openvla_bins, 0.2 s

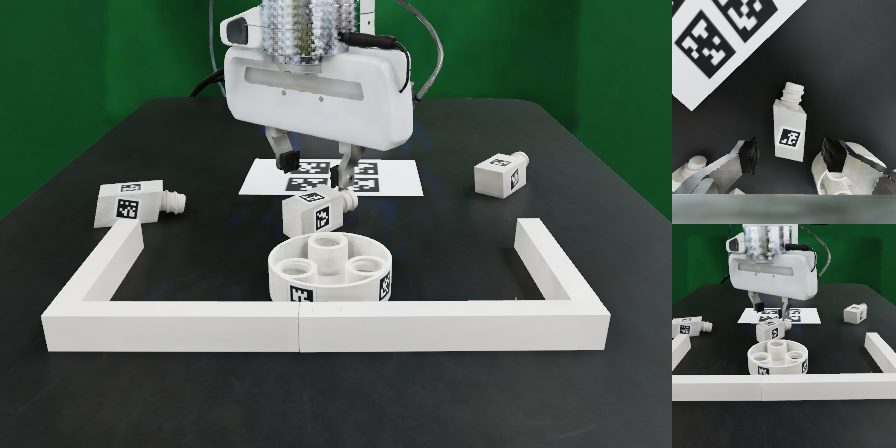R -21 -56 624, 1 92 40, 76 25 -59, 57. Camera 263, 0 -92 -40

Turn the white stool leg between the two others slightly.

128 145 136 128 128 128 183
